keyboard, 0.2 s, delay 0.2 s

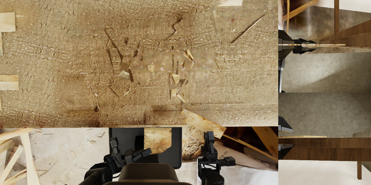R 326 865 -288, -3 1 100, -1 100 -2, 25. L 26 872 -385, 93 0 36, 0 -100 -1, 3. Camera 865, -2 99 -10, 100 2 0

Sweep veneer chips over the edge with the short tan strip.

R> r1 w1 x25 L> x3
